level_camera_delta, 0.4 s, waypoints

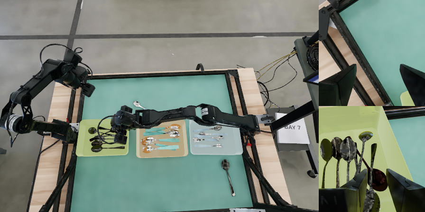R -231 920 284, -76 65 9, 12 0 99, 25. L -405 859 463, 2 99 12, 90 3 -44, 59. Camera 988, 0 92 40, 100 0 0

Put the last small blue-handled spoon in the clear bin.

R537463517491505489501 L500500500500500500501
